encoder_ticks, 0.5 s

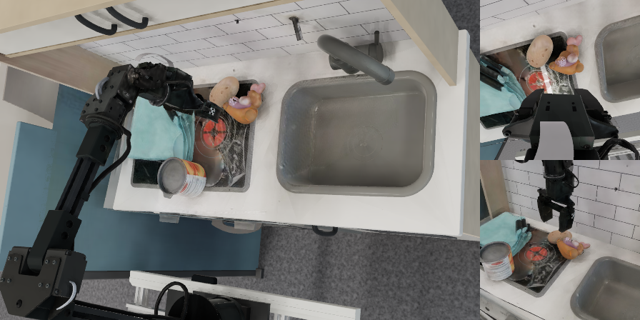R joints 3 13 8 1 70 17, 334 8 162, -1 0 -100, -26 -97 0, 42. Camera 146 -501 770, 14 57 -81, 9 -82 -56
2079,2191,2137,2059,2840,2241,42

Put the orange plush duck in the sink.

2018,2295,2055,2061,2817,2264,41
